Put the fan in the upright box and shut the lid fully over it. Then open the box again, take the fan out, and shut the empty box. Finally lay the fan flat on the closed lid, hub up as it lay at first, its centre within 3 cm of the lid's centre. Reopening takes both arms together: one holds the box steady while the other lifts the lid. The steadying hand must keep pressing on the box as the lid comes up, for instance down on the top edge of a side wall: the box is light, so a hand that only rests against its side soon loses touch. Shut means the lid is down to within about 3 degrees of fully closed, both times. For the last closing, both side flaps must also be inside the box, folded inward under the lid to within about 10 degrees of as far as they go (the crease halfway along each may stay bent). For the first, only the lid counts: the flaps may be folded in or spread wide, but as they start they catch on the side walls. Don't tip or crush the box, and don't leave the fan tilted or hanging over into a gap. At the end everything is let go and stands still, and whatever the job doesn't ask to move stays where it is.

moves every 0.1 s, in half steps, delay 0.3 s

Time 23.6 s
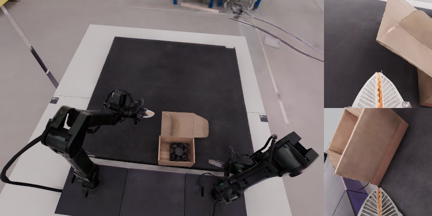C558 R561709303413536535548577542000 L494690358594532510513494401000

L502540528505518486500
L501516514505514490500
L502494504505510492500
L502492504503508494500
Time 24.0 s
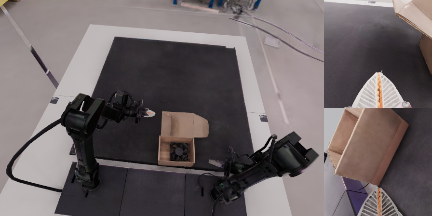C558 R561709303413536535548577542000 L494700363597523501502496400000

L500496504502506496500
L500498504500506496500
hold
L498508500
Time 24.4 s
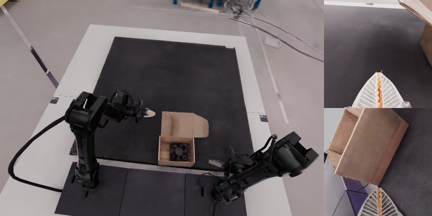C558 R561709303413535535548577542000 L495700364598520499499498400000

L498512496
L498508496
L500506498
L500504498
